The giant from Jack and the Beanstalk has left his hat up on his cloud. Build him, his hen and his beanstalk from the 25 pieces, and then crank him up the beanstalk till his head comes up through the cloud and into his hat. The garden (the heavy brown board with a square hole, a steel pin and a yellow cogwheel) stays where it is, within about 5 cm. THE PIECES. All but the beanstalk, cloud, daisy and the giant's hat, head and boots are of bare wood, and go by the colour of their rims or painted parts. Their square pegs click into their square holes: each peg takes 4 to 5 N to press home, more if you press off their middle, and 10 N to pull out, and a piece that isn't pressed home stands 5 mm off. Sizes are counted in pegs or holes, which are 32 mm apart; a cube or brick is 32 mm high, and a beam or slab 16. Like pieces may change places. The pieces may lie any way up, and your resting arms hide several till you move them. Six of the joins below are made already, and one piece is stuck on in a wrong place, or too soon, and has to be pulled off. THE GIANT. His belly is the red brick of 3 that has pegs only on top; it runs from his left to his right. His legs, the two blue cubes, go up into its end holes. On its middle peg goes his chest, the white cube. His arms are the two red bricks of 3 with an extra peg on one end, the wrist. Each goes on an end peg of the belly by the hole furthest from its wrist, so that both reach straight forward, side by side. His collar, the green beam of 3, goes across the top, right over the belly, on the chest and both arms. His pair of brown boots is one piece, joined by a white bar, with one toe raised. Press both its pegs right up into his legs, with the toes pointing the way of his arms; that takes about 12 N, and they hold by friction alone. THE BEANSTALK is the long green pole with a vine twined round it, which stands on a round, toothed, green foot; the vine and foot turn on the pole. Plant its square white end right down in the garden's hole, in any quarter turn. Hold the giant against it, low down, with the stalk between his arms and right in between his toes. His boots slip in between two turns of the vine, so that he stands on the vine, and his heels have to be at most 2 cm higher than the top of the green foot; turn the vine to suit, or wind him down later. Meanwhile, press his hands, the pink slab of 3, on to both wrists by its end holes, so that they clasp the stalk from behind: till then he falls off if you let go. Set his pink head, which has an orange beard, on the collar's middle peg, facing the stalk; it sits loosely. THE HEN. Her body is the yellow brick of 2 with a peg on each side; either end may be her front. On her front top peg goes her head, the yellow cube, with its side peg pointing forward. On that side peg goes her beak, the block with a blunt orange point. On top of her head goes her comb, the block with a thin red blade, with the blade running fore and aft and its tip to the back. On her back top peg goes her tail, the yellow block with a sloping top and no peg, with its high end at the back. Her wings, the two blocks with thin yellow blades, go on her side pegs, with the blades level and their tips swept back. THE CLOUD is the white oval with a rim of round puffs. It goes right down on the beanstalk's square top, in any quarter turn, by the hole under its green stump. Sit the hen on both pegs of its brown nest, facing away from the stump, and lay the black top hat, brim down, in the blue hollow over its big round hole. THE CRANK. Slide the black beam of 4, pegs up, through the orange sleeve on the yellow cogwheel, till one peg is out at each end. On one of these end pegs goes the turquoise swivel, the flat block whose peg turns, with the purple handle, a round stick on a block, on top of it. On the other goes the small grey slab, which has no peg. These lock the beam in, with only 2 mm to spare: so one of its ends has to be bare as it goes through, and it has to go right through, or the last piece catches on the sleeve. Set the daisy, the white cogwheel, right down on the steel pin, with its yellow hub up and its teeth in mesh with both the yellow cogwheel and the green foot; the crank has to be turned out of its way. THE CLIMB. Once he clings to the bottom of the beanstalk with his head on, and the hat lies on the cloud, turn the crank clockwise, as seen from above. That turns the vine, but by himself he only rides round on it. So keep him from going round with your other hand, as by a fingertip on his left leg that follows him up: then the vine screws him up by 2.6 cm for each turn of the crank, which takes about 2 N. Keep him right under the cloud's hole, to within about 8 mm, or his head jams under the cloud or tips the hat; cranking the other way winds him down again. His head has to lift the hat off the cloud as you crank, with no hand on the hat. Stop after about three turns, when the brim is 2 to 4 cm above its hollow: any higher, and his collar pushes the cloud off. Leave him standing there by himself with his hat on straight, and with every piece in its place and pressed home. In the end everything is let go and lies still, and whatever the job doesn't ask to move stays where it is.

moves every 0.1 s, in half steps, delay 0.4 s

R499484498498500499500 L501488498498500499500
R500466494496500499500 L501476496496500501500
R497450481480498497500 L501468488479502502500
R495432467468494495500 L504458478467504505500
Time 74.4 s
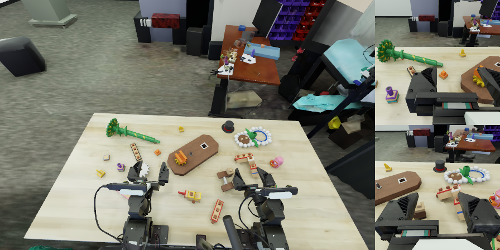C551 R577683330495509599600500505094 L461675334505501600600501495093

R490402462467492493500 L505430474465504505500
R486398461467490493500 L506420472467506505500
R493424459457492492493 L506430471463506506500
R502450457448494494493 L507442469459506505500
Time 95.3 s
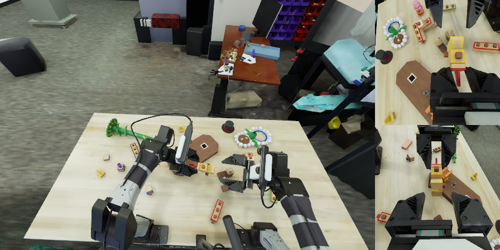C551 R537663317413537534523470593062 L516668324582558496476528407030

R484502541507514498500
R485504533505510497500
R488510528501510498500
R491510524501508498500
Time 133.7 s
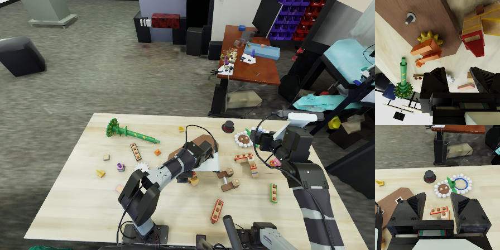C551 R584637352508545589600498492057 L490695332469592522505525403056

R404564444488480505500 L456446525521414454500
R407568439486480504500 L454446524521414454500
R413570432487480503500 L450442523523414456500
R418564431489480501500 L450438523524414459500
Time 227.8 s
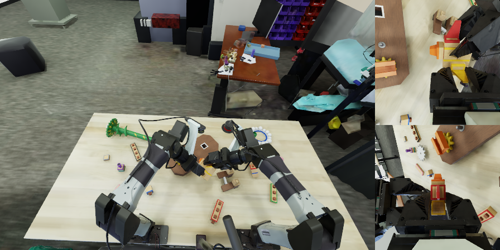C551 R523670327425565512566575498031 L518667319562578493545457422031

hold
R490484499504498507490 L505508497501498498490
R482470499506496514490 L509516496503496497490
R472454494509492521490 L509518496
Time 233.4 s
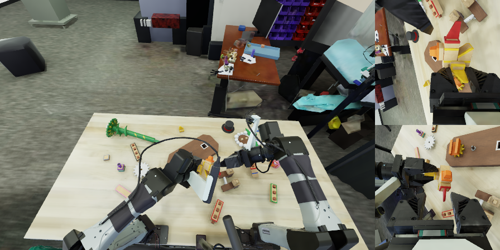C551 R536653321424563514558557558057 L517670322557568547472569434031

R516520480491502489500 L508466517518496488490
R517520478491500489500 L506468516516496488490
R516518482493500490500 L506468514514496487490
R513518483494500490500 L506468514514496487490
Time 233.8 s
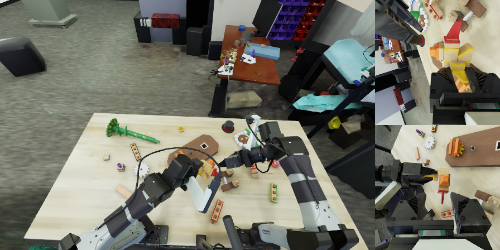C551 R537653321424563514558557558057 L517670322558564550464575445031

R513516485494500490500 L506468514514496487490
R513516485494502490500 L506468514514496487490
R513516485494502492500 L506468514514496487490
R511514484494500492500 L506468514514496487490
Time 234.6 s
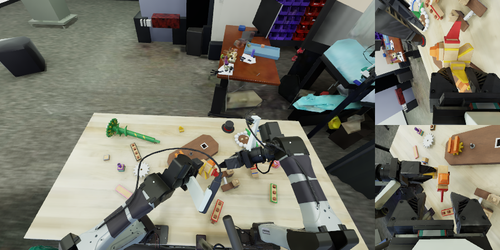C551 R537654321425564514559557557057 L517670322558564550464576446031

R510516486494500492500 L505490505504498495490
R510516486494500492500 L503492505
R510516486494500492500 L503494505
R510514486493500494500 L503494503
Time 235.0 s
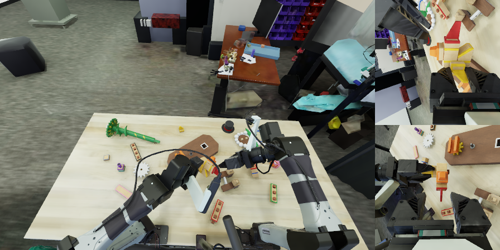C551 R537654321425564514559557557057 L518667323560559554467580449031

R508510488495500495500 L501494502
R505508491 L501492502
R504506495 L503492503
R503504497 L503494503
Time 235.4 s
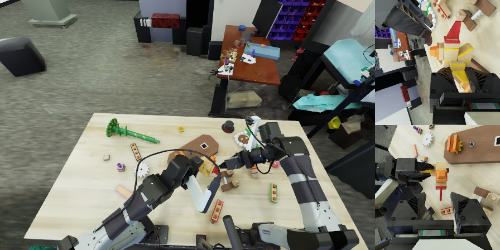C551 R538654320426566513560556557057 L518667323560559554467580450031

R501504496 L503494503
R501504496 L503494503
R499510496498502501500 L503494503
R499516496 L503494503
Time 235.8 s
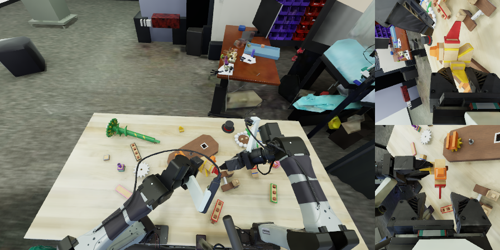C551 R539655319427567513561556556057 L518667323560559554467580450031

R497518495 L503494503
R496520499497502503500 L501496502
R495520503
R493520502497504503500
R493512502497504503500
R495506503
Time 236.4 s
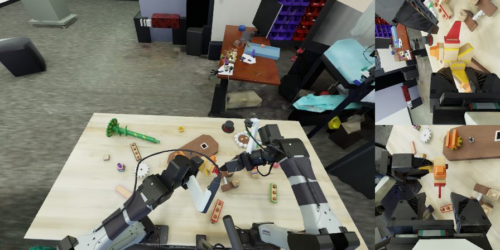C551 R539656318427567512561556556057 L518666324561558555468581450031

R497502503
R496504501
R496504499
R496504499
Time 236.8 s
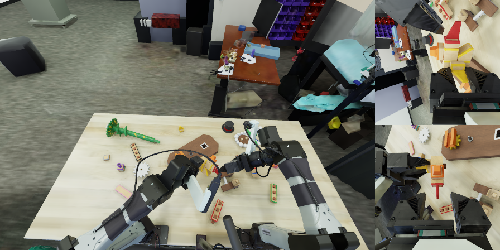C551 R539659319427567513561556555057 L518666324561557555468581450031

R496504499
R496504499
R496504499
R496504499
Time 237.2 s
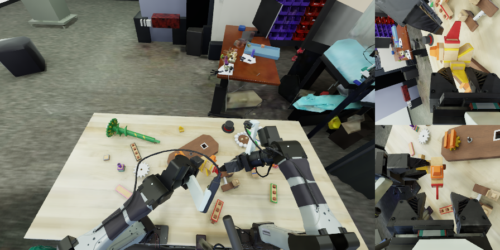C551 R539659319427567514562556555057 L518666324561557555469581450031

R496504499
R497504497
R497502497
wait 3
R489504501
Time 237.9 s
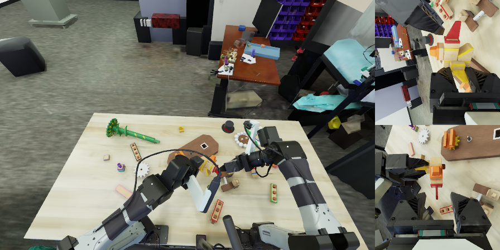C551 R539659319427567513562557554057 L518666324561557555469581450031

R481508503500496500500
R470514519504498499500
R466518534511502499500
R467526536511506499500
R470528533509506496500
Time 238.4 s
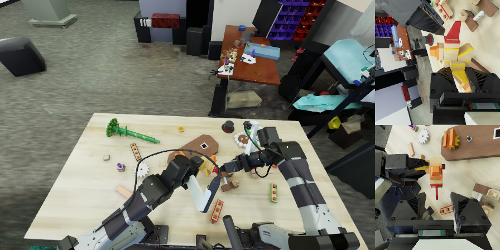C551 R538660319427567513562557554057 L518666324561557555469581450031

R471526529507506498500
R473524530507506498500
R482518526507506498500
R486516519505506497500
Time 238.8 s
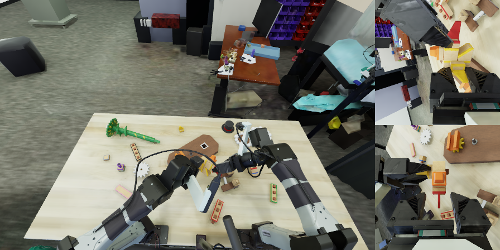C551 R532663320426566512560557556057 L518666324561557555469581450031

R489514516505504497500
R489516511
R491516510503502497500
R495510511503504497500
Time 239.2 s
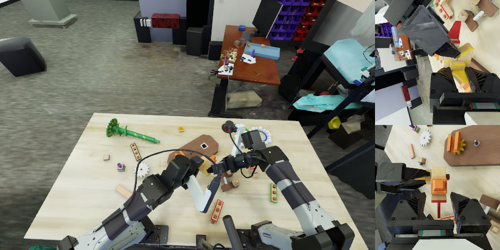C551 R527667321426566513560557556057 L518666324561557555469581450031

R495510509503502497500
R494512507501502496500
R495514503
R498512506
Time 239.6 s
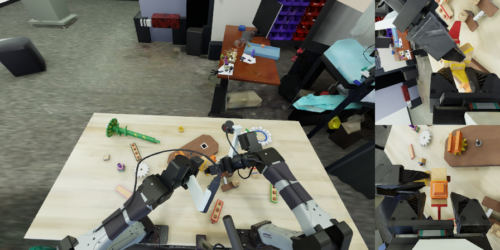C551 R525669321426566512560558555057 L518666324561557555469581450031

R502508509
R503504511505502495500
R503502511505502495500
R503502511505502495500
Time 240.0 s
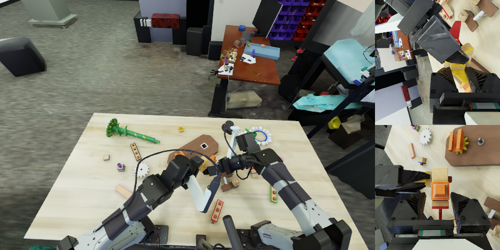C551 R523671320426566511560559555057 L518666324561557555469581450031

R503502511505502497500
R503502511
R503502511505502497500
R503502511
R504502509
R504502509
R504502509
R504502509
R504502509
R504502509
R502502507
R501500504
hold
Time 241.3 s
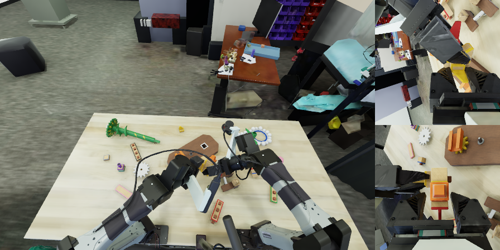C551 R523671320426566511560558555057 L518666324561557555469581450031

hold
hold
hold
hold
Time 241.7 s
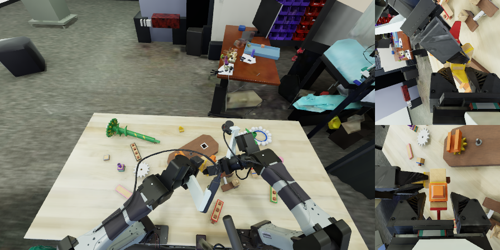C551 R524672321427567512561557555058 L518666324561557555469581450031

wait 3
R499498502500500500460
R500498500500500500460
R500498500500500500461
R499500502500500500470
R501500502501500498470
R499498502500500500470
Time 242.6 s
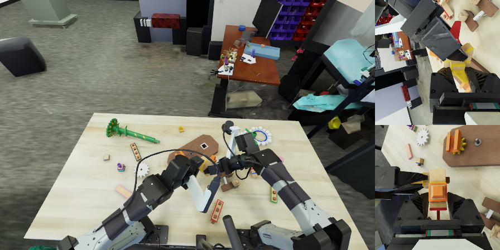C551 R524672321427567513561557555035 L518666324561557555469581450031

R501500502
R501500502
R499500502
R499500502
R500500500 L500500500500500500514
L500500500500500500506
L501500498500500500526
L499506498498500501518
L492516492494500507511
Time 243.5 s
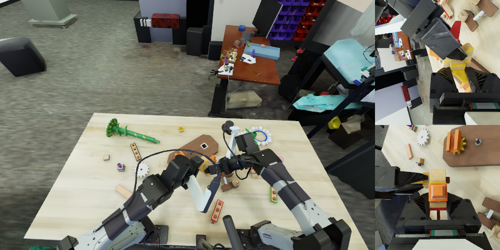C551 R524672321427567513561557555031 L518666324561557555469581450031

L485526486491500510500
L472524473489500511500
L461522462486500515500
R509508496497502495490 L449498459485494508500
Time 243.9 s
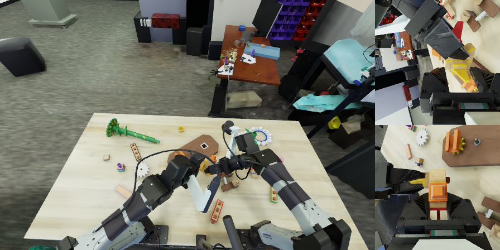C551 R524672321427567513562556555031 L519665324561556556470582451057

R519520493496504486490 L446476462487488503500
R555538482491508464490 L455458491481474493500
R586552474488514445490 L461452520475458487500
R620530463493514428490 L474472563461440485500
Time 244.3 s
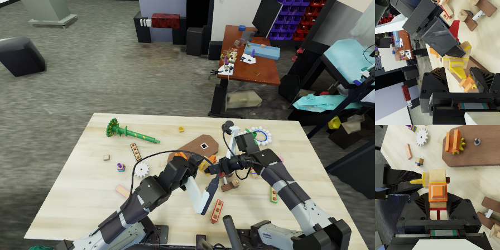C551 R524672321427567513562556554031 L516665322561557555469581450057

R642496461502510419490 L483494591449428484500
R636450476517506426490 L492516612441420481500
R625428485525502434490 L490528618442416477500
R605426519532510451490 L484534618447412475500
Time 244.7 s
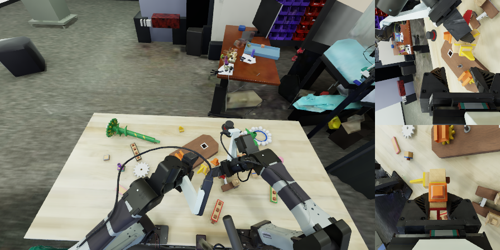C551 R531678319439579512573549548031 L512654320560555558481581444057

R590430550536520467490 L479524619452410472500
R594444587538536477490 L478534625456406471500
R601448613541550487490 L475548628458406472500
R613448629544558492490 L467570624460404472500
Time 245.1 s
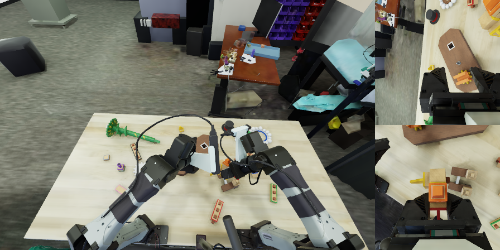C551 R546670317467592522586519548031 L514655339544565561512563424057

R617440632547560495490 L462578622462404473500
R615442615545556496490 L454588620466402474500
R611446600540554497490 L448594618468402474500
R589456575530542498490 L440606612472402475500
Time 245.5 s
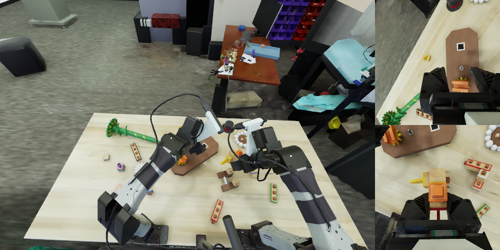C551 R559663327481589541594504535031 L515658359530572563553542427057

R570468555521532498490 L435614606473402478500
R543478539515520498490 L428626594476406481500
R529484531511512497490 L424632585478408483500
R522488527509508496490 L422634570479416486500
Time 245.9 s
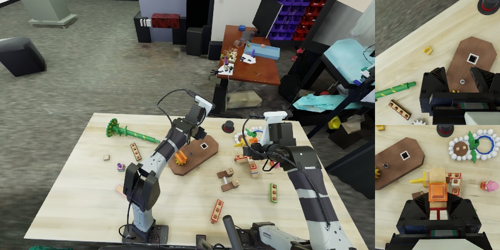C551 R576657340495581559600500508031 L512670380514578562586521453057

R520490524507508496490 L424632562482422489500
R519490522505508495490 L434610542485440494500
R519492522505508495490 L444588524485454500500
R517492521505506495490 L457558505488470505500
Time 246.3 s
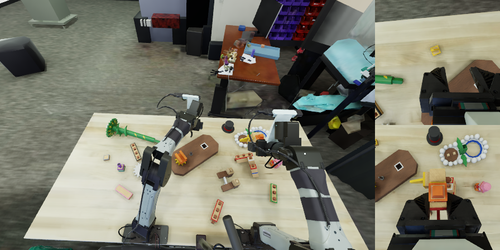C551 R580655343500578563600500500031 L506686398500582557600505493057

R517492521505506495490 L466536495490480507500
R517492521505506495490 L468528487490486512500
R517492521505506495490 L469528485490490514500
R517492521505506495490 L469530485488492513500
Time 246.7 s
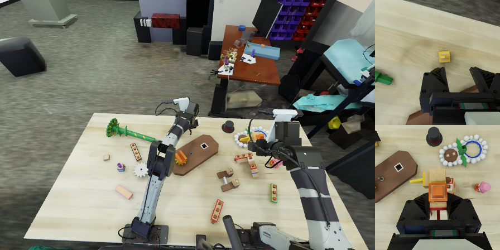C551 R580655344500577563600500500031 L501700407493585553598496519057

R517492521505506495490 L469530485488494513500
R515492519505506495490 L469530485488494513500
R513490514505504497490 L469532485488494513500
R508490508504504499490 L471532486488494513500
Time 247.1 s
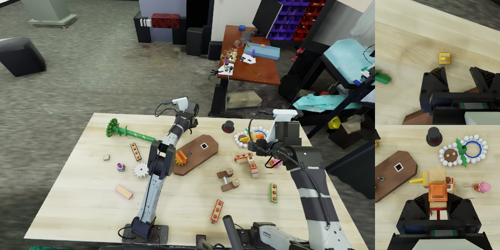C551 R581655344500577563600500500031 L500700408493585553597494523057

R507490506 L469532485488494513500
R505490505 L469532485488494513500
R503490505 L469532485488494513500
R503490505 L471532486488494513500
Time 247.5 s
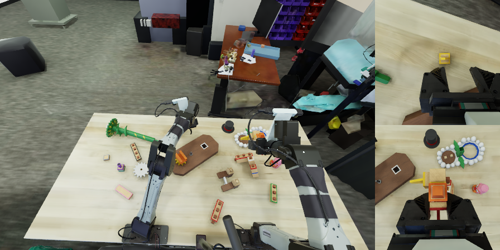C551 R582655346502577564600499498031 L500700408493585553597494523057

R503490503 L471532486488494513500
R503490503 L473530486488494513500
R503490505 L475530487490494512500
R503490505 L475530487490494512500
R503490505 L475530487490494512500
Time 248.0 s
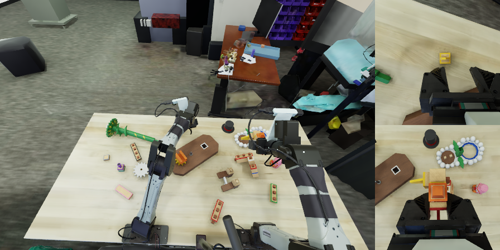C551 R582655346502577564600499498031 L500700408492585553597495524057

R503490503 L477530487489496511500
R503490503 L477530487489496509500
R503490503 L477530487489496509500
R503490503 L477530487491496510500
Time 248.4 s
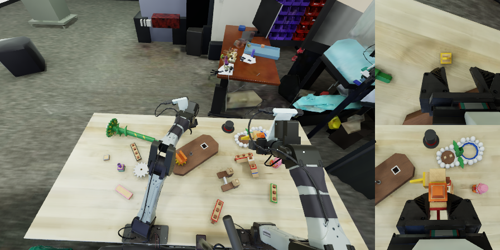C551 R582655346502577564600499498031 L499700408491585552597495524057

R503490505 L479530488491496510500
R501492502 L479530488491496510500
R499496502 L477530487491496510500
L479530488491496510500
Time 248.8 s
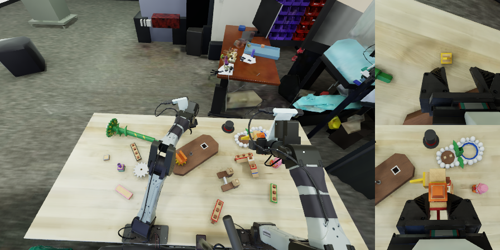C551 R582655346503577564600499497031 L499700408491585552597496524057

L477530487491496510500
L474536489489496509500
L470540488489496509500
L468544489491496510500
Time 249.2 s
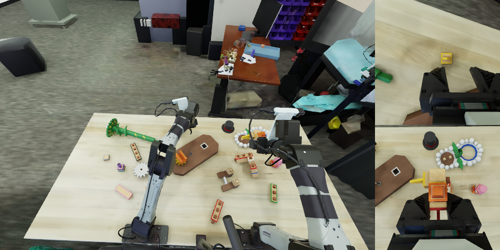C551 R583654346503576565600499497031 L499700408491585552597496524057

L466548488491496510500
L468546489491496510500
L471532494493496509500
L474520497496496507500
L477522494494498507500
L478522490493498509500
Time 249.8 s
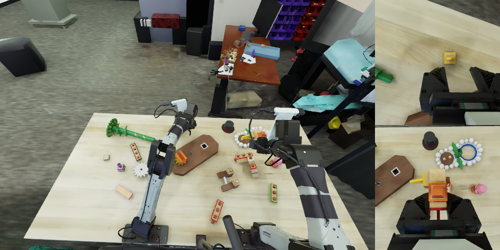C551 R583654346503576565600499497031 L497704407489586550597497525057

L480522488493498509500
L480522488493498509500
L480520488493498509500
L482518489493498509500
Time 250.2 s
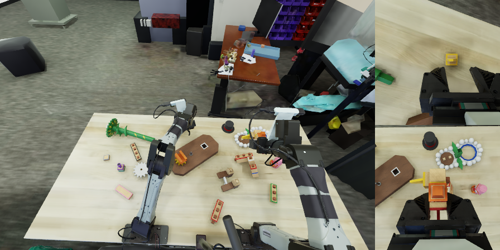C551 R583654346503576565600499497031 L496705408489585551596496526057

L482518489493498509500
L480518488493498509500
L480518488493498509500
L482518489493498509500
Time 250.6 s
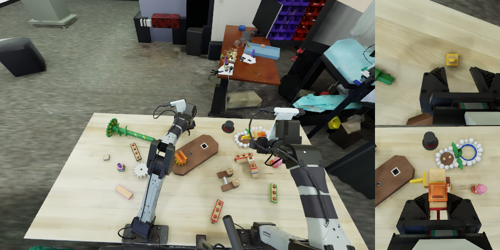C551 R583654346503576565600499497031 L496705408489585551596496526057

L482518489493498509500
L480518488493498509500
L481518486493498509500
L480518488493498509500
L481518486492498508500
L482516489493498509500
L482516489493498509500
L480516488493498509500
L482516489493498509500
L482516489493498509500
L482516489493498509500
L482516489493498509500
L482516489493498509500
L482516489493498509500
L485516487492500506500
L486514490492500506500
L490514491495500505500
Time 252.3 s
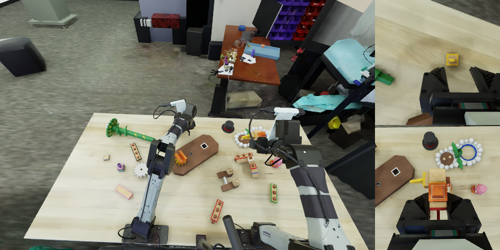C551 R583654346503576565600499497031 L496706408489585551596497527057

L496514499
L500514506
L502522515
L504526524
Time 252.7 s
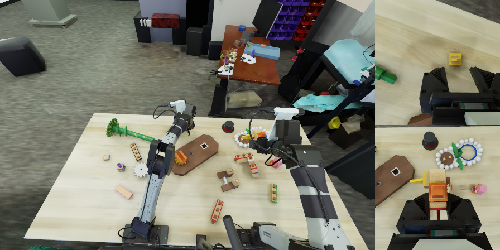C551 R583654346503576565600499497031 L494706407487586549596499527057

L503522519
L498522514
L495520509
L495518511
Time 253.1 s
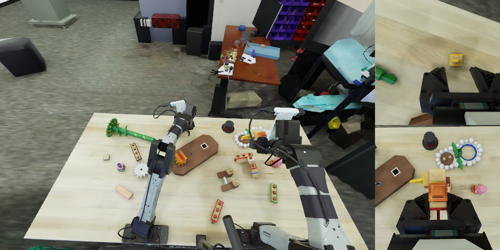C551 R583654346503576565600499497031 L494707408486586549596500527057

L497520512
L499514512
L501516513
L500516515
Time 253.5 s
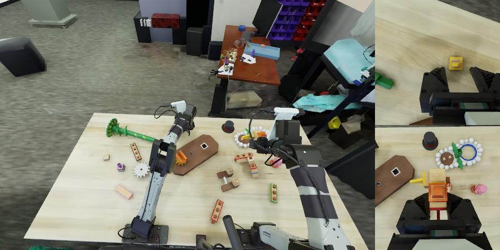C551 R583654346503576565600499497031 L494711410485586548596501527057

L502514515
L501512513
L503512511
L504512509
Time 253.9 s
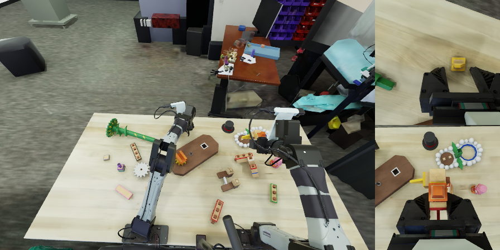C551 R583654346503576565600499497031 L493712410485587547596502527057

L504512509
L504510509
L504508509
L504508509
L504508509
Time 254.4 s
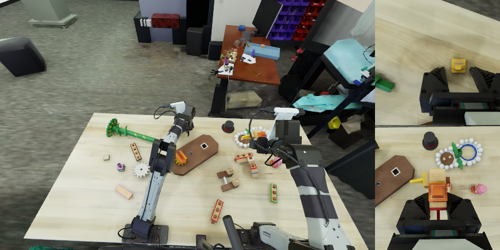C551 R583654346503576565600499497031 L493713411485587548596502527057

L504504509
L504500509
L504498509
L504498509
L504498509
